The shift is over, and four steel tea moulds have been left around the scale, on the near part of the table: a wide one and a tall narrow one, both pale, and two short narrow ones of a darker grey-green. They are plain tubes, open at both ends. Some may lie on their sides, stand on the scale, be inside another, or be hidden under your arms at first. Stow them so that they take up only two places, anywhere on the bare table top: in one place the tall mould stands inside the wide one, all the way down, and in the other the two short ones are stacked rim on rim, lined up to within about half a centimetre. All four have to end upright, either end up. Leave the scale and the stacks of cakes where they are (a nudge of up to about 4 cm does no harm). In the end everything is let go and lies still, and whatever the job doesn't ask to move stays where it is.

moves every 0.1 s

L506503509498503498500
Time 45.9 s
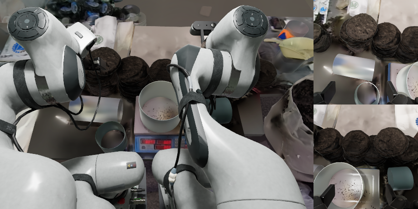C560 R542636368496589546600503504089e532590218 L441636360495589545600501509089e468590214

L511505518496506497500
L522515532491511494500
L532521544488516491500
L542535551485520490461
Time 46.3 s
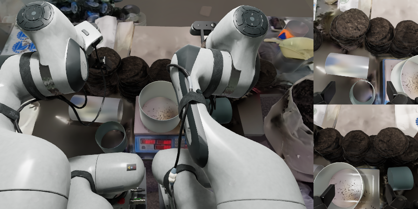C560 R542636368496589546600503504089e532590218 L448641365503592538600497500088e464583221

L548548553483523490461
L554558545482523493463
L558564537482522495481
L563562525483520500500
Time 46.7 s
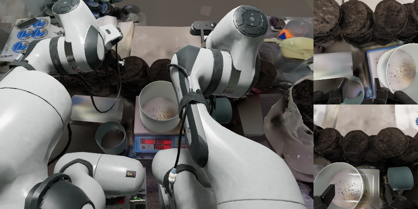C560 R542636368496589546600503504089e532590218 L464659375516597518597488480050e456570244

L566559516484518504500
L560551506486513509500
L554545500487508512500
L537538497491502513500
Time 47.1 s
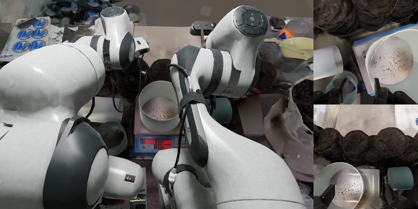C560 R542636368496589546600503504089e532590218 L482676374509600501595492469050e458564263

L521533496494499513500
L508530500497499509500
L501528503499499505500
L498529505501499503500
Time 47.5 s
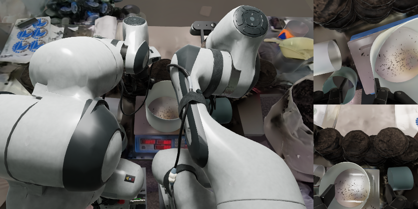C560 R542636368496589546600503504089e532590218 L486684373501600495595498469050e462563271

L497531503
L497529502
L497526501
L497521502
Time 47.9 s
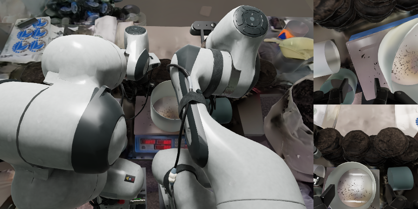C560 R542636368496589546600503504089e532590218 L486694373501600495595498470050e463563277

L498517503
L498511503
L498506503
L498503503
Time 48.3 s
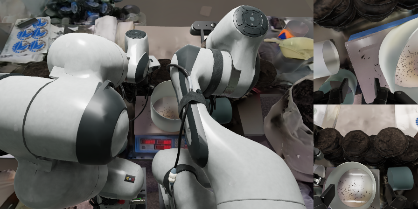C560 R542636368496589546600503504089e532590218 L486697373500600495595498470050e464564279

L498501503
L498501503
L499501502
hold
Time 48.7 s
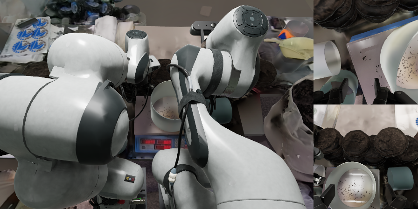C560 R542636368496589546600503504089e532590218 L486697373499600497595500470050e464564279

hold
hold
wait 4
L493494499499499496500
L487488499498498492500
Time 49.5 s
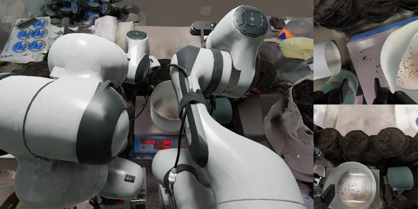C560 R542636368496589546600503504089e532590218 L485697374499600497596500471050e464564279

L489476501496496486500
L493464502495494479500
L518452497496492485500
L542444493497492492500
